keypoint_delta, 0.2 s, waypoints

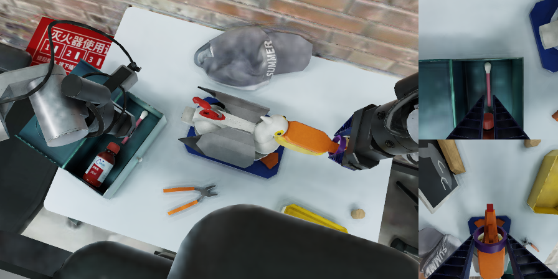R 266 712 175, -17 98 5, -32 0 -95, 49. L -195 793 259, 21 95 25, 81 -3 -58, 15. Camera 872, 0 97 26, 100 0 0

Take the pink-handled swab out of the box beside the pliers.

R513501495487500460513501538 L517498521482509470472508477
